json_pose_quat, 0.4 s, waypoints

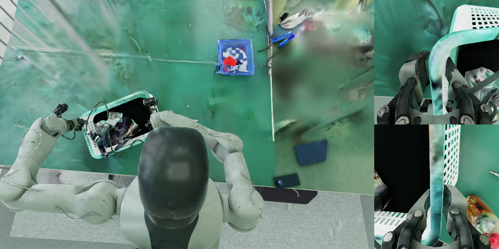R 419 152 167, 30 30 -91, 38 -91 -17, 18. L 375 542 167, 38 -18 -91, 45 -83 35, 24. Camera 41 -39 1330, 30 1 -95, 6 -100 1
{"right": {"position": [0.419, 0.152, 0.167], "rotation": [0.121, -0.961, -0.178, -0.176], "gripper": 0.018}, "left": {"position": [0.375, 0.542, 0.167], "rotation": [0.139, 0.941, 0.261, 0.163], "gripper": 0.024}}

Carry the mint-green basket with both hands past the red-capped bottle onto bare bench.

{"right": {"position": [0.403, 0.169, 0.115], "rotation": [0.122, -0.960, -0.176, -0.179], "gripper": 0.000}, "left": {"position": [0.360, 0.562, 0.114], "rotation": [0.134, 0.942, 0.261, 0.165], "gripper": 0.000}}
